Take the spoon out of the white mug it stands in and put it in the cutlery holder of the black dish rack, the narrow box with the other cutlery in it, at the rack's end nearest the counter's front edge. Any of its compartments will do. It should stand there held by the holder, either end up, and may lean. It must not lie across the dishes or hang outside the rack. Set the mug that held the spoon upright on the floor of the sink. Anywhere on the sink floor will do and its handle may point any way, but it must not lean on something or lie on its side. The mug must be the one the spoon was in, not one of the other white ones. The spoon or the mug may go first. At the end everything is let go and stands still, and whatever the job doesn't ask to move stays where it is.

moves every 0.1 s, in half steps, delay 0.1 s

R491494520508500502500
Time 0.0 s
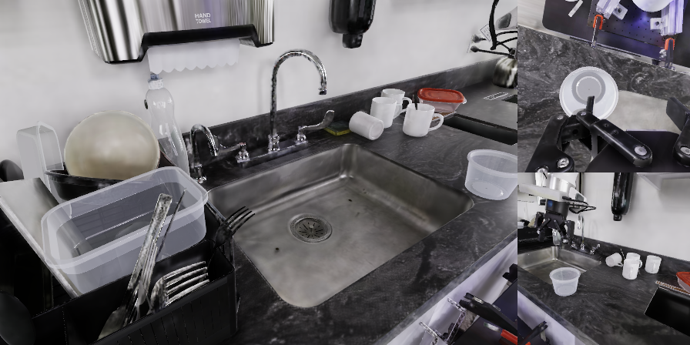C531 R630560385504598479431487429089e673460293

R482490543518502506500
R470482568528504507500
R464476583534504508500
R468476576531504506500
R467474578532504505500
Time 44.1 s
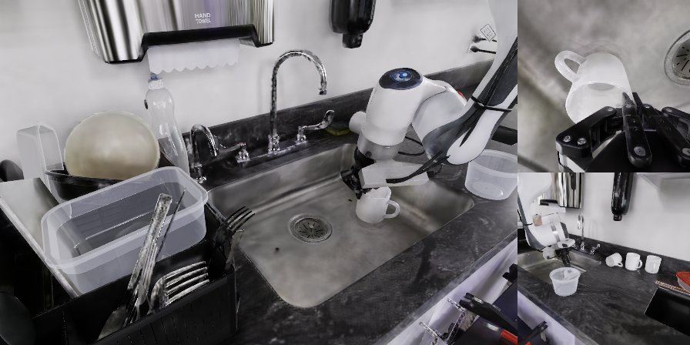C531 R566621414501596530400502498006e623471352

R480524511
R481516510
R483510509501498503530
R484508507501498503530
R485508505501498503529
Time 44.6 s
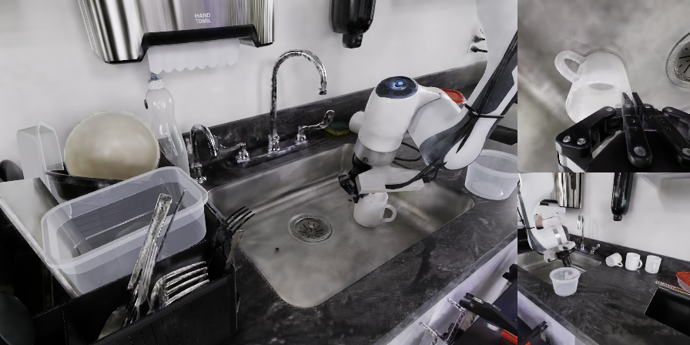C531 R565622415501595530400502498016e620473354

R489510503501498503520
R490512501499498502511
R491512499
R493512500
R495508501
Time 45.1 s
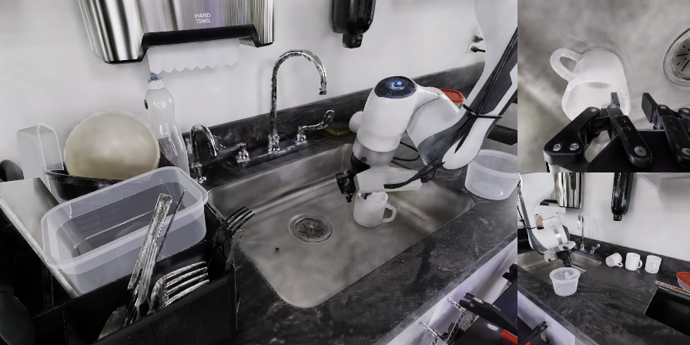C531 R564623415500595530400501497036e620473354

R497504501
hold
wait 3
R502476492
R502454485
R503418474500498500507
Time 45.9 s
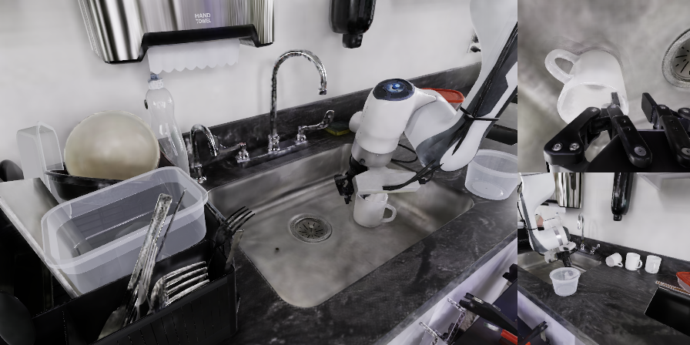C531 R563623416499595530400500497036e621473353

R508388463500500500507
R520360449499500497519
R532342440499500495513
R539358440498500492518
R545380443498498492509
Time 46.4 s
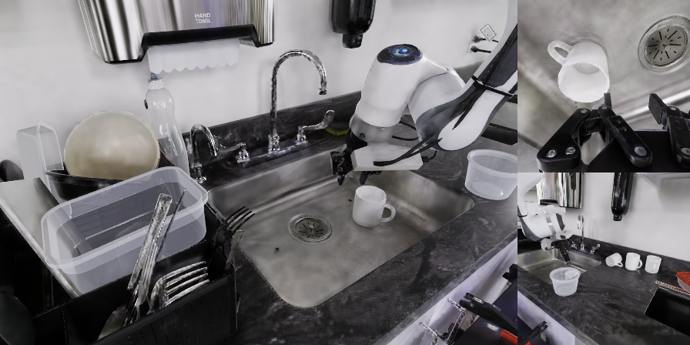C531 R559602412496595531400497497056e628465344

R545426454498498492507
R543464465497500494500
R538488474495500493500
R533500480495500493500
R529500482494500494500
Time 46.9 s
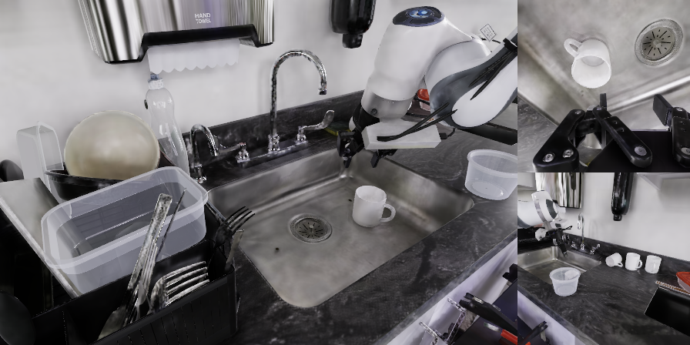C531 R561593408497595532400498497063e636459334

R525498484494500494500
R521496487496500495500
R515492490
R508494493
R502496497
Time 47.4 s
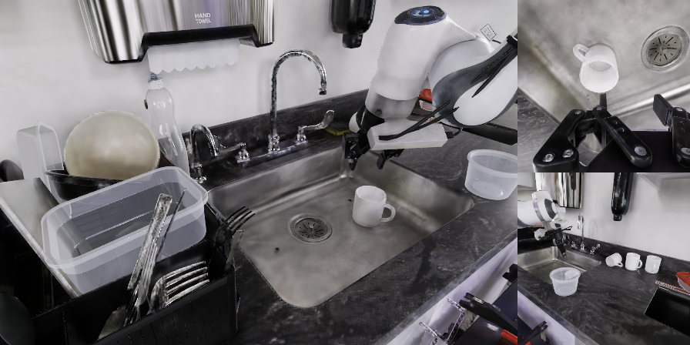C531 R564593406499595530400500497063e637459333

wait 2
R498502503
R498502503
R496502502
R497502501
R497502501
R497502501
R497502501
R497502501
R497502501
R497502501
R497502501
R497502501
R497502501
R497502501
R497502501
R496502502
R496502502
R496500502
R496500502
R496500502
hold
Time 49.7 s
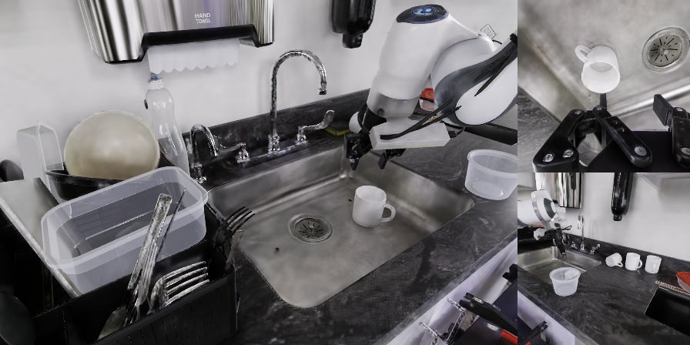C531 R564593406499595530400500497063e637458332

hold
hold
hold
hold
hold
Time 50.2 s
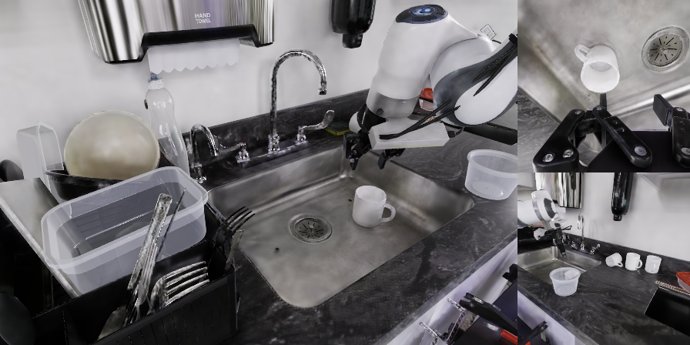C531 R564593406499595530400500497063e637458332

done
